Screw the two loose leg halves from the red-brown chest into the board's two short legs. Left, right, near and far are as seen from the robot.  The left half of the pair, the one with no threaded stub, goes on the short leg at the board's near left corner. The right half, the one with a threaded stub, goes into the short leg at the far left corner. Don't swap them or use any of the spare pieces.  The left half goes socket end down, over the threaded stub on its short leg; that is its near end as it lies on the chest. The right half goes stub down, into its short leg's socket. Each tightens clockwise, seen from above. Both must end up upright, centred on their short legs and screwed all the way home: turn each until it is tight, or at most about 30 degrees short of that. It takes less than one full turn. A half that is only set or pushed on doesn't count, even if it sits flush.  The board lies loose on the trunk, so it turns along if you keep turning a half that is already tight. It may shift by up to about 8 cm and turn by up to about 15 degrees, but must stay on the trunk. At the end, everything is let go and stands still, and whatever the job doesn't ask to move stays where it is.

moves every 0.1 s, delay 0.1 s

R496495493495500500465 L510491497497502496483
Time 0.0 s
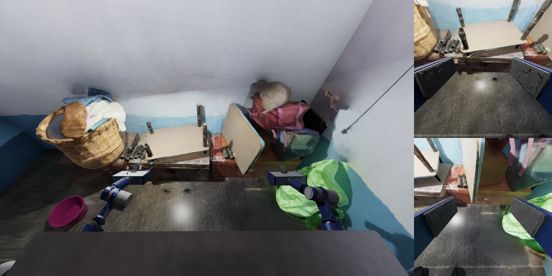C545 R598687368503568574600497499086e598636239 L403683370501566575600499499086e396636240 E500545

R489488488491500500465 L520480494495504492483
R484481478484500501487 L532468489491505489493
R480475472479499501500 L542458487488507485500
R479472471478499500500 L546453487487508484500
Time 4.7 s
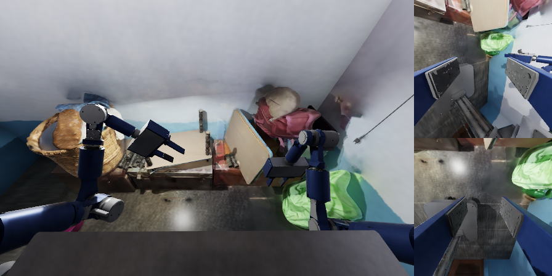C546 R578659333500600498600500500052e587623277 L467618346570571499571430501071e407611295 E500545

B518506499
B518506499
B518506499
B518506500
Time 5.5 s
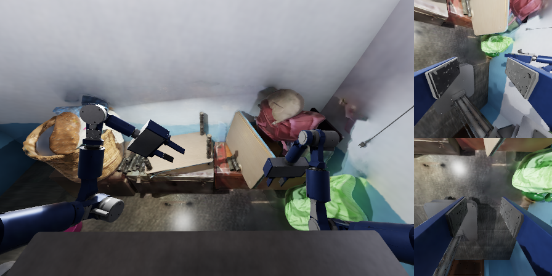C545 R581661332500600498600500502052e591625277 L469620344570571500571430502071e411613292 E500545

B518505499
B518505500
B518505500
B518506500
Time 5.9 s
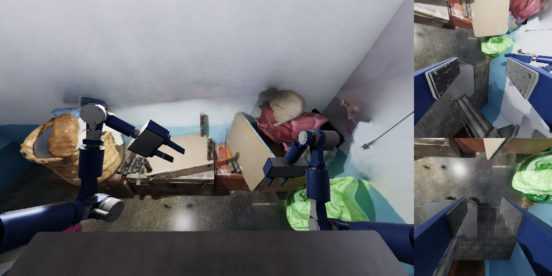C545 R580661332500600498600500501052e589625277 L468620345570571500571430502071e409613293 E500545

B519506499
B518506499
B519506500
B518506500
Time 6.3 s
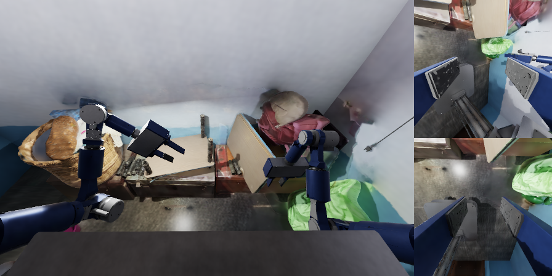C545 R580662330500600498600500502052e590626275 L468622341570571501571430503071e410614289 E500545

B518506500
B518506499
B518506499
B518506500
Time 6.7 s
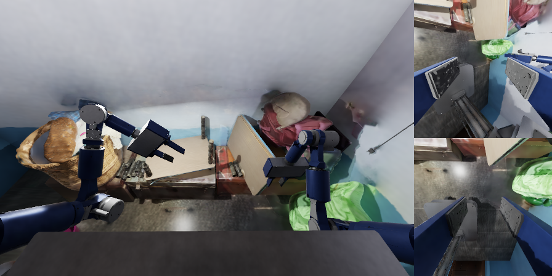C545 R579659333500600498600500501052e589622278 L467618345570571500571430502071e408611293 E500545

B518506500
B518506500
B518506500
B518506499
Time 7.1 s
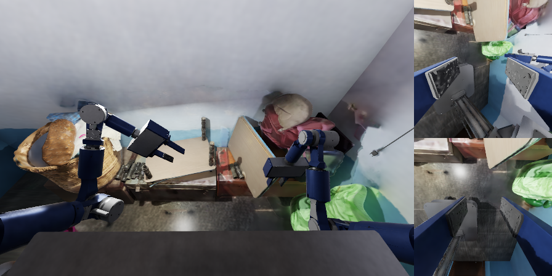C545 R578658329500600498600500501052e588622274 L467617342570571500571430502071e408610290 E500545

B518506499
B518506500
B518506500
B519506500
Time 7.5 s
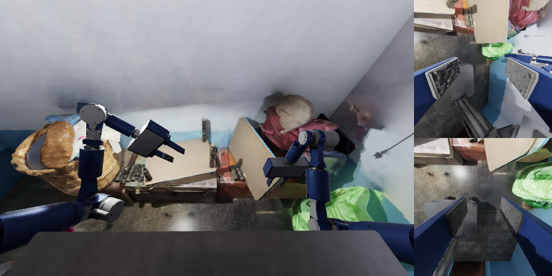C545 R579662333500600498600500501052e589626278 L468621346570571500571430502071e409614294 E500545

B519506500
B519506499
B518506499
B518506500
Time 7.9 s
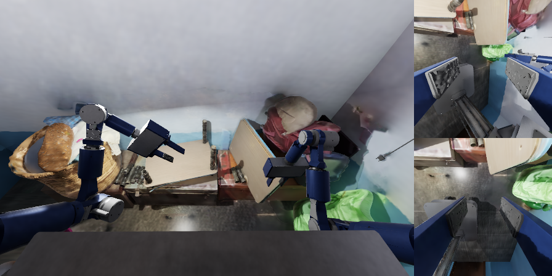C545 R582663334500600498600500501052e591627279 L470622347570571500571430502071e411615295 E500545

B518505500
B518505500
B518505500
B518506499
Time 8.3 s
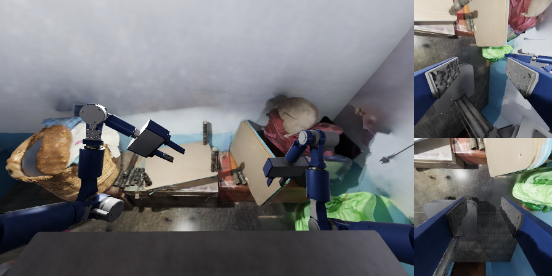C545 R580662334500600498600500502052e589626278 L468621346570571500571430502071e409614293 E500545

B518506499
B518506499
B518506500
B518506500
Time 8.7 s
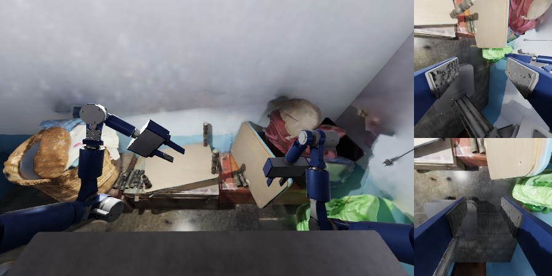C546 R578666328500600498600500501052e587630273 L466625341570571500571430502071e407618289 E500545

B518506500
B518506500
B518506499
B518506500
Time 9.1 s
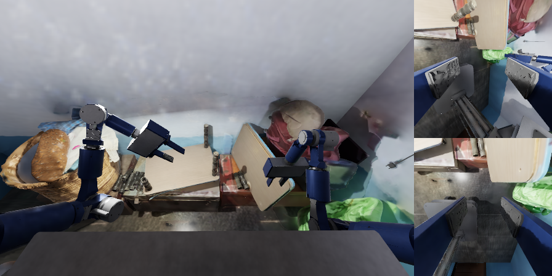C546 R582662333500600498600500502052e592626278 L470622345570571501571430503071e412614292 E500545

B518506500
B518506499
B518506499
B518506500
